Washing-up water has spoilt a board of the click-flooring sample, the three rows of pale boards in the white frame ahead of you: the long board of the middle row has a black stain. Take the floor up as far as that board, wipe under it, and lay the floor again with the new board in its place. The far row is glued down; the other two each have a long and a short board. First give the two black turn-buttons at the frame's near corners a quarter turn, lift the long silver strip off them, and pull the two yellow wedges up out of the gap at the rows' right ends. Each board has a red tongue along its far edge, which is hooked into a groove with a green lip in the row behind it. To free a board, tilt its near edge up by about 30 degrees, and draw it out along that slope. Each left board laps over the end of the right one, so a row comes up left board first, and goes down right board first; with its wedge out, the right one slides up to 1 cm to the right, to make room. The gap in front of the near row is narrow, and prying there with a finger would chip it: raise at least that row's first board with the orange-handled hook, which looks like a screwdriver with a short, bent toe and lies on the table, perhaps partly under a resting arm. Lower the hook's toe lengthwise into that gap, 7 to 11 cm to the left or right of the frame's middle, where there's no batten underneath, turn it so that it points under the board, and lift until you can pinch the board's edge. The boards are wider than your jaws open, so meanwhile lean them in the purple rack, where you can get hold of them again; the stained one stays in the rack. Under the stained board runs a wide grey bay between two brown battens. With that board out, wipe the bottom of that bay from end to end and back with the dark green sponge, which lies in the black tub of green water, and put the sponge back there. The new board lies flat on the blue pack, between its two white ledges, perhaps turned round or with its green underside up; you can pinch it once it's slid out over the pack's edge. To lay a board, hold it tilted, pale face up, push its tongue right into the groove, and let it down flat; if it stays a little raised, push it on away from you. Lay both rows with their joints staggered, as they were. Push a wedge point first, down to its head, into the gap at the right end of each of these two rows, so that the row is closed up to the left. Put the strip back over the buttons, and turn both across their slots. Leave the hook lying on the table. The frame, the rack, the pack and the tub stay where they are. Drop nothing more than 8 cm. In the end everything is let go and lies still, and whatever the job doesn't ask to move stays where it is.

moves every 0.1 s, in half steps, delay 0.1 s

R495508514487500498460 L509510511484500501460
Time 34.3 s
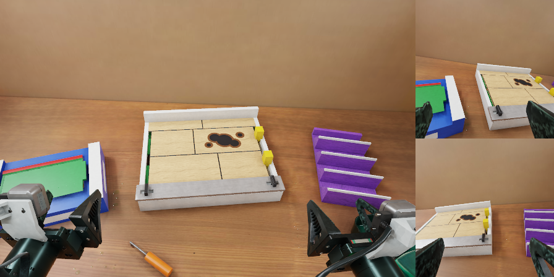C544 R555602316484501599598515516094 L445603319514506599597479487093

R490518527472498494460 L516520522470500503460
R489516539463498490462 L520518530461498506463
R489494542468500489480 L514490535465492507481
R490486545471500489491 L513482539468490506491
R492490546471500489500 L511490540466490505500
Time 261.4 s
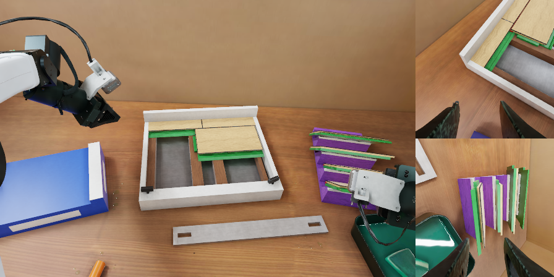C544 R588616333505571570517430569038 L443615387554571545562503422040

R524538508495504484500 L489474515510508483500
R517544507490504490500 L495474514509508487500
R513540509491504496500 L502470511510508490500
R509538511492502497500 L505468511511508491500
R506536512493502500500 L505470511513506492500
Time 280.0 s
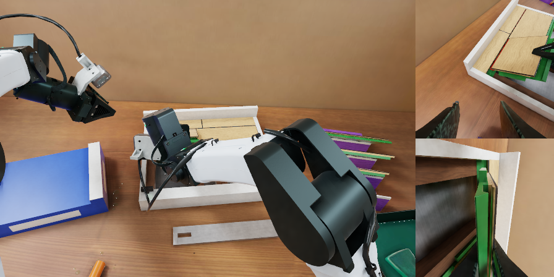C544 R482630382492551586496414551012 L441612389562564545559500419040

R494508508
R494508508
R494508508
R494508505
R495504504
R496500502
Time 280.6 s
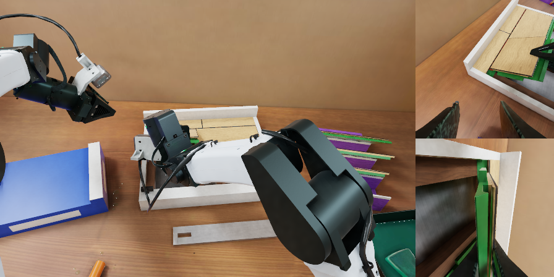C544 R482631383492550586496413550012 L441612389562564545559500419040

R496498502
R496498502
R496498502
R494498501
R496498502
R496498499
R496498499
R494506495513498502490
R491514491525498503490
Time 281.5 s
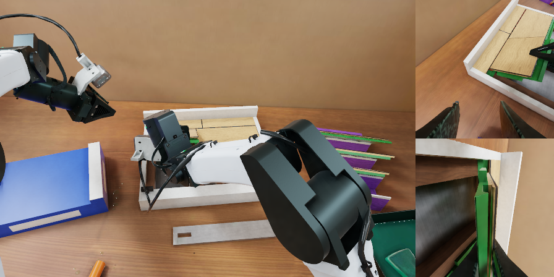C544 R482631383492549587495413549012 L441612389562564545559500419040

R492516487520498502529
R495512486506498499529
R499510484487496498520
R502516484475496497500
R496512485471496499500
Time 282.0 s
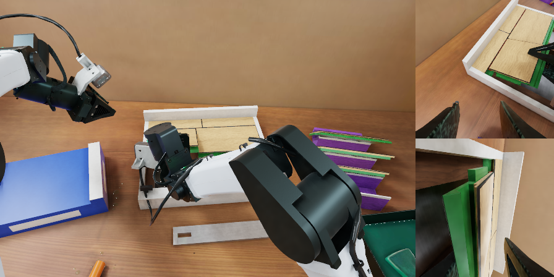C544 R482636382494545589493411544039 L441612389562564545559500419040

R487496493474498508500
R487502493475498511500
R487510491473498513500
R487520488472498512500
R487530488471498509500
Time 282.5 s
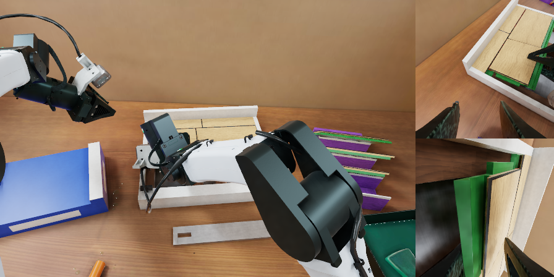C544 R483639380497561579490421561039 L441612389562564545559500419040

R485524489480498510500
R486516492487498511500
R486504478491496509500
R487498466491496509500
R489494457493496507500
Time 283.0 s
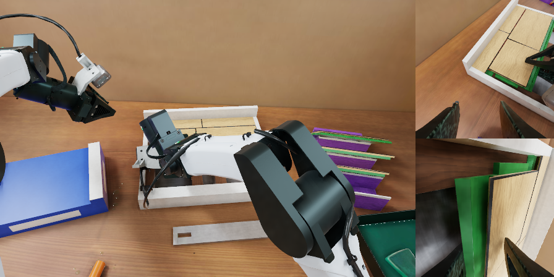C544 R483642380497568574491427567039 L441612389562564545559500419040

R495488449491496506500
R494464454493496507500
R490450456494496508500
R485432462497496508500
R485420467499496509500
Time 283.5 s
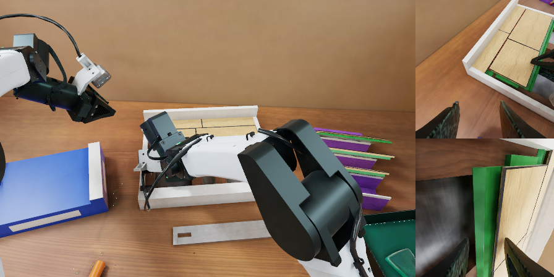C544 R485642376498571571491429570040 L441612389562564545559500419040

R483430473500496510500
R481440481503496512500
R482452484503496512500
R480458483502496511500
R480458483502496511500
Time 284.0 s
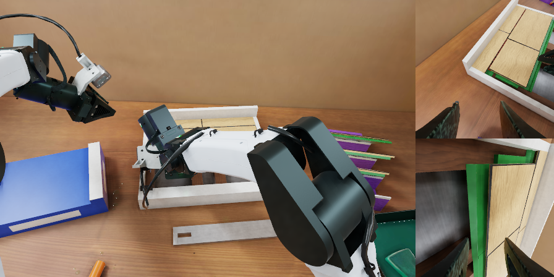C544 R485637374499571570490430571040 L441612389562564545559500419040

R480458483502496511500
R485464484501496508500
R492482487499496504500
R500506490
R504520491494498498500
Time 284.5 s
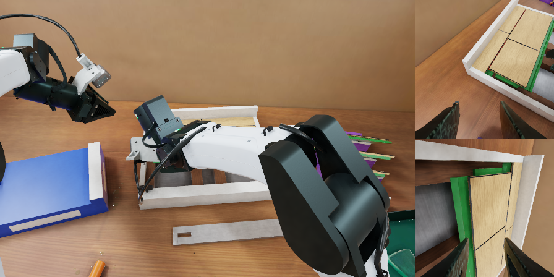C544 R482630373494569572494427568040 L441612389562564545559500419041

R505518494
R501510498
R502506501
R502504501
R503504502
R502504501
R502504501
R502504501
R502504501
R502504501
R502504501
R502504501
R502504501
R502504501
hold
R522494504
R543486509499500502500
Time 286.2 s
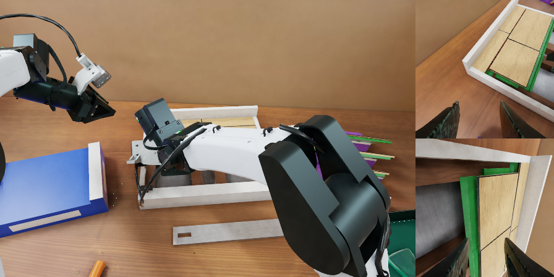C544 R483632372493571571492429570040 L441612389562564545559500419041

R566480508
R581456517503496507500
R569442518504494508500
R564448514506492509500
R563464511506490509500
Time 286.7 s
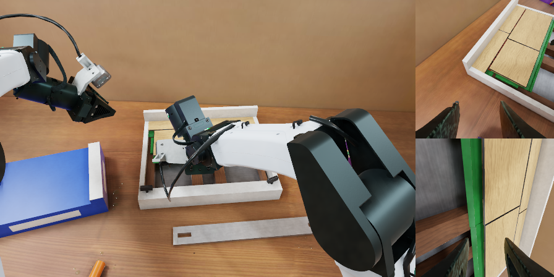C544 R496633373495573568493432573040 L441612389562564545559500419041

R562478506503490507500
R566484508504490505500
R559484508505488506500
R551484508506488505500
R535482506505490504500
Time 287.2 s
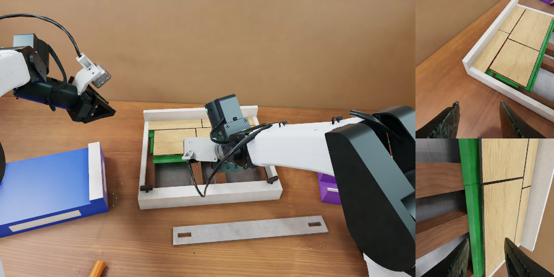C544 R512633375491573568495432573040 L441612389562564545559500419041

R526482504505490504500
R519482504506490505500
R521482505509492504500
R518482506508494503500
R514480505506494502500
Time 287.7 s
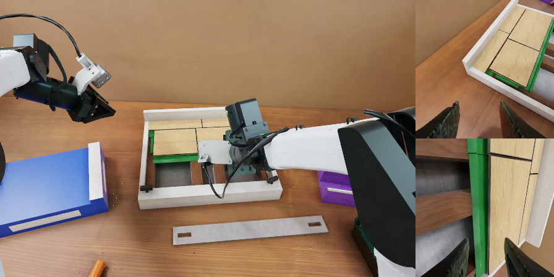C544 R518636376488573568494432573040 L441612389562564545559500419041

R513478507508494503500
R513478507508494503500
R515480503508496503500
R511478505508496503500
R505474504508496503500
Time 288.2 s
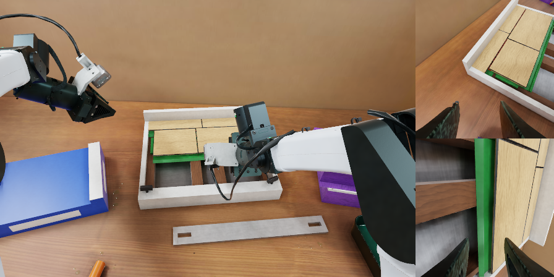C544 R521638376487573567493432573040 L441612389562564545559500419041

R501470506508496503500
R499470504506496502500
R500470507508498503500
R500468507508498503500
R501474506506498502500
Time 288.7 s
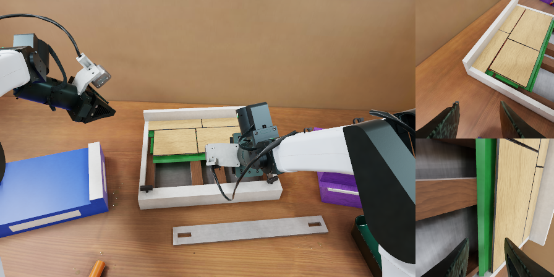C544 R522637376486572568493431572040 L441612389562564545559500419041

R500484503
R499496502
hold
hold
R500516503500500500506
R500532507500500500506
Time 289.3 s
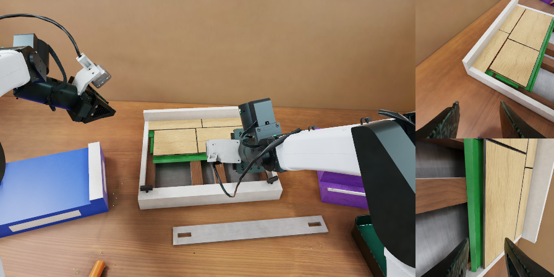C544 R522634376485570569493429570040 L441612389562564545559500419041

R501550506
R503570502492502497500
R506574495488502496500
R507564490488502496500
R506548492491502496500
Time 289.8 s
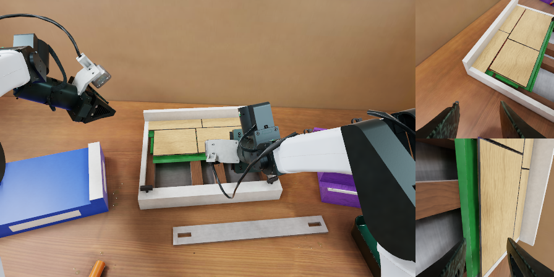C544 R521636379484567572494426567045 L441612389562564545559500419041

R505540494492502497500
R504542505492502497500
R501544518492500497500
R500536530
R495514544501500498500
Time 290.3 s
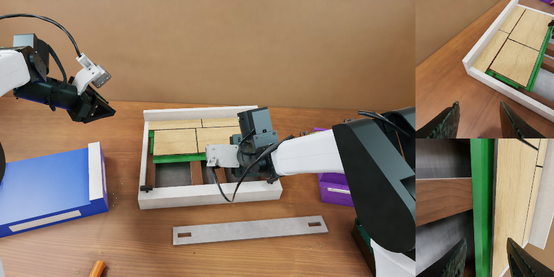C544 R522641379485569570493428569045 L441612389562564545559500419041

R494502533
R496506519
R496496512507500500500
R495484516516500502500
R494474515523500502500
